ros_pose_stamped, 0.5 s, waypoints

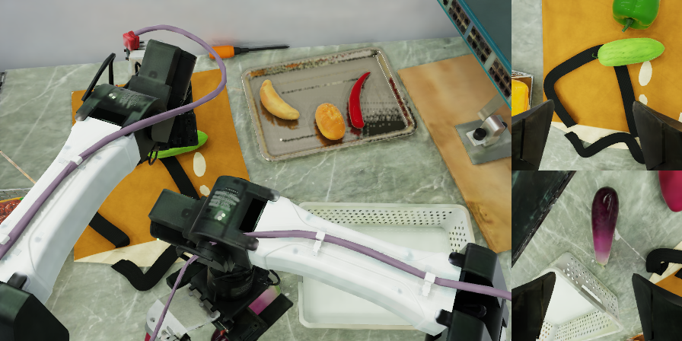R 157 50 140, -29 13 -95, 74 66 -14, 87. L 425 192 182, 62 28 -74, 18 -96 -22, 87. Camera 21 38 804, 46 -3 -89, -8 -100 -1
right_pose: {position: {x: 0.1570, y: 0.0502, z: 0.1402}, orientation: {x: -0.413, y: -0.896, z: 0.001, w: 0.161}}
right_gripper: {position: 0.0868}
left_pose: {position: {x: 0.4246, y: 0.1921, z: 0.1822}, orientation: {x: -0.931, y: -0.047, z: -0.337, w: 0.135}}
left_gripper: {position: 0.0868}

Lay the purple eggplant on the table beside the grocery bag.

right_pose: {position: {x: 0.1556, y: 0.0459, z: 0.1546}, orientation: {x: -0.415, y: -0.895, z: -0.011, w: 0.161}}
right_gripper: {position: 0.0876}
left_pose: {position: {x: 0.4247, y: 0.1921, z: 0.1816}, orientation: {x: -0.931, y: -0.046, z: -0.337, w: 0.135}}
left_gripper: {position: 0.0876}
